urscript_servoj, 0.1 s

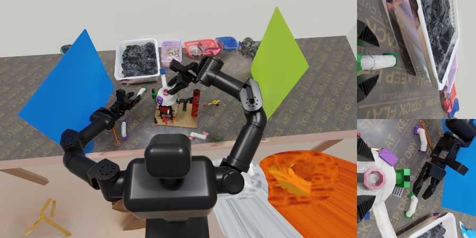R joints 62 -151 -68 -80 -79 31 46, 555 8 257, 8 66 -75, 99 -12 0, 52. L joints -66 57 -88 -83 77 0 1, 661 248 62, 82 -42 -39, -45 -89 0, 44. Camera -167 -34 1178, 49 0 -87, -3 -100 -1
servoj([1.0879, -2.6339, -1.1932, -1.4044, -1.3804, 0.5482, 0.7965]) # right
rq_move(115) # right
servoj([-1.1604, 0.9973, -1.5350, -1.4437, 1.3361, 0.0082, 0.0244]) # left
rq_move(136) # left

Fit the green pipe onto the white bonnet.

rq_move(112) # right
servoj([-1.1481, 0.9884, -1.5373, -1.4390, 1.3402, 0.0026, 0.0459]) # left
rq_move(137) # left
